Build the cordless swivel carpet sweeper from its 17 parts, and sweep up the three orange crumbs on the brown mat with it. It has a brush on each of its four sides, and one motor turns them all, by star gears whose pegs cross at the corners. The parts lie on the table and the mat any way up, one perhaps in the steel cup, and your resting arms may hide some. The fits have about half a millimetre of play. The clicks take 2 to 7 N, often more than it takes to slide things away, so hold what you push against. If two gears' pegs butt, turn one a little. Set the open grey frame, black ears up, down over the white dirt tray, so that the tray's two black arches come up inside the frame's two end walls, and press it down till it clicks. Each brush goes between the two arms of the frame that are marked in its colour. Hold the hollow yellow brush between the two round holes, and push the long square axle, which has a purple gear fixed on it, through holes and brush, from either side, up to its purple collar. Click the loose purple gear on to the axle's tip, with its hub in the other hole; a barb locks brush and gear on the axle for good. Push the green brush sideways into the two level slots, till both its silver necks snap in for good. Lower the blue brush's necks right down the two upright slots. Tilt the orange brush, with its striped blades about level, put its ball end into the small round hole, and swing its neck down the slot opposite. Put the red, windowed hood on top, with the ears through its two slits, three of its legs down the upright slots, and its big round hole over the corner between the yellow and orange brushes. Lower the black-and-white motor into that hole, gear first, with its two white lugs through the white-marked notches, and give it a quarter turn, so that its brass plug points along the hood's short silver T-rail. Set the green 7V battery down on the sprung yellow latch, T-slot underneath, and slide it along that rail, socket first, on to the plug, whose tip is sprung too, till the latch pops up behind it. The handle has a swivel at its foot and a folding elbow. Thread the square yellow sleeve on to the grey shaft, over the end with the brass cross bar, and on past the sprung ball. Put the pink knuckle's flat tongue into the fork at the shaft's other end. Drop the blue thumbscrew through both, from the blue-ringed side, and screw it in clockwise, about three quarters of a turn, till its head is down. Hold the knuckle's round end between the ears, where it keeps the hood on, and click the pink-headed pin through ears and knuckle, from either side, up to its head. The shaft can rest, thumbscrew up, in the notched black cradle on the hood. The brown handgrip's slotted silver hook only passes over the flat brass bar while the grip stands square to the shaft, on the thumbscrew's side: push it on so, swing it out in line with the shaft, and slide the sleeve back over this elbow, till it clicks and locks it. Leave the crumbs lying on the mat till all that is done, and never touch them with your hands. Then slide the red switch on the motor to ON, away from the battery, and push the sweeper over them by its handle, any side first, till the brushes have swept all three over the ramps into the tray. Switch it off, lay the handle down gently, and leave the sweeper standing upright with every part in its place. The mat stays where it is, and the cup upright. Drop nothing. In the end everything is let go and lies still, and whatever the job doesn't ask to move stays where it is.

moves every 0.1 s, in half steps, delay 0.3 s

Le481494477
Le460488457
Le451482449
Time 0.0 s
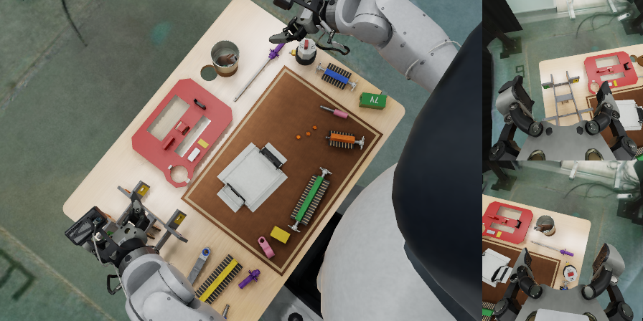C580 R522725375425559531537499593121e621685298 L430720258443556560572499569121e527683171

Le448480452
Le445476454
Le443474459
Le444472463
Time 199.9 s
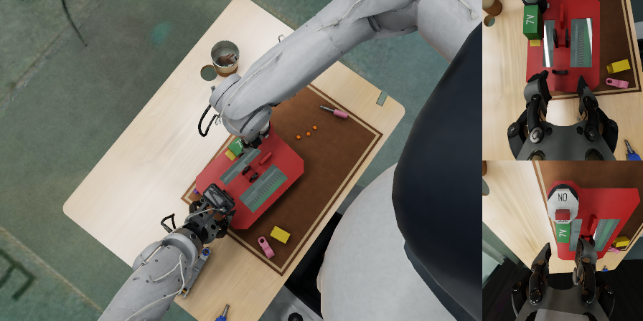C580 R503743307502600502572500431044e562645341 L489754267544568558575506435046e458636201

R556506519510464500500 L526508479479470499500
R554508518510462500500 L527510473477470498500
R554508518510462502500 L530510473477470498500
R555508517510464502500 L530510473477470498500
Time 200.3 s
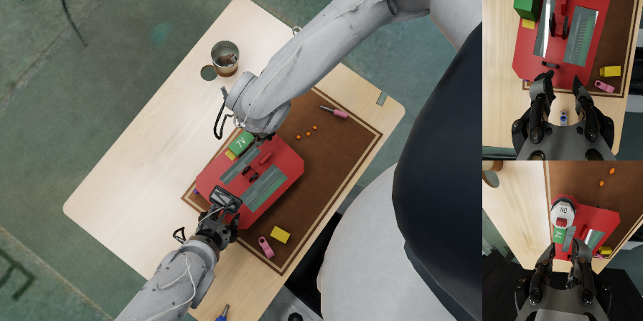C580 R510738309499600507585504448030e567640346 L493756262531577555588499452032e457635197

R556508519508464501500 L531510475477470498500
R555508517508462501500 L530512473479470499500
R556508519510464500500 L533512474479470499500
R558508517510464500500 L534510472477472498500e509518511
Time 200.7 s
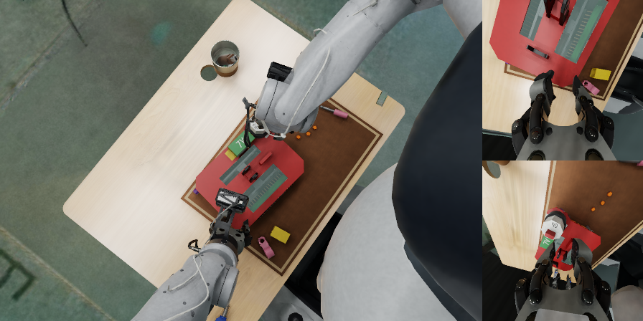C580 R519740312495599513595509470030e572638349 L497758257522585548595493470032e457636196

R555508517510464502500 L534510475477472498500e509520514
R555508517508464501500 L530510476479470499500
R558508517510464500500 L534512475477470498500
R556508519510464500500 L535512474477470498500
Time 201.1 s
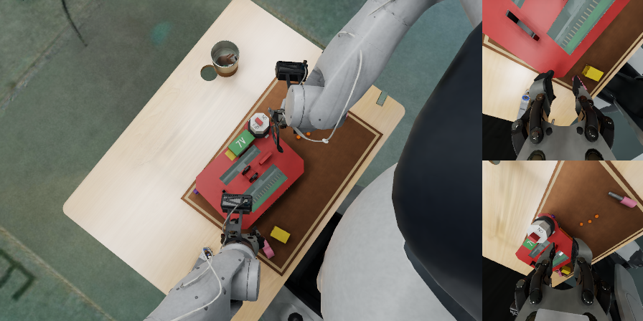C580 R530742316488598518599511502030e580635352 L503761250510593536599490497032e459641196

R558508515508464501500 L532510476479472499500
R555508517508464501500 L533512474477470498500
R558508517510464500500 L532512476477470498500
R556508519510464500500 L531512475477470498500
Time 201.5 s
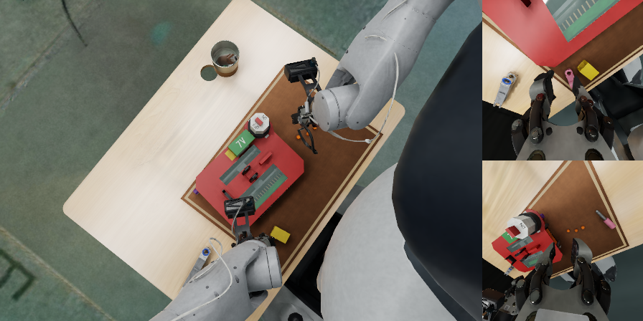C580 R540743320481596521595512530030e586632354 L508763244503597522597492521032e462647197

R559508516510464500500 L532512476479470499500
R556508519508464501500 L531512475479470499500e523530510
R557508516508464501500 L521508485487482497500e513512516
R556506519510464500500 L504502499
